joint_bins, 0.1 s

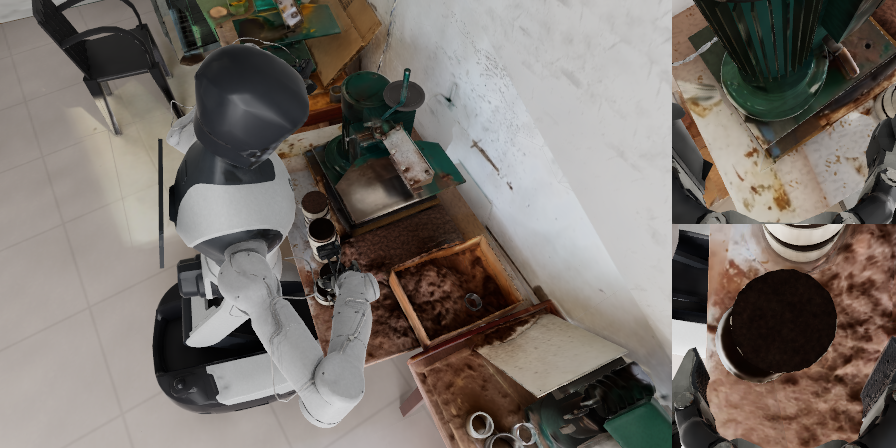R joints 15 -24 -42 -129 -38 -28 22, 226 -105 105, -10 61 -79, 98 18 1, 119. L joints 123 -64 -163 -130 -2 -41 -80, 255 440 306, 74 -33 -58, -40 -91 -1, 120. Camera 111 -649 1317, 11 51 -85, 98 -21 -1

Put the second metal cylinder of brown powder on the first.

124 126 126 131 123 130 124 255 128 128 128 128 128 128 128 255
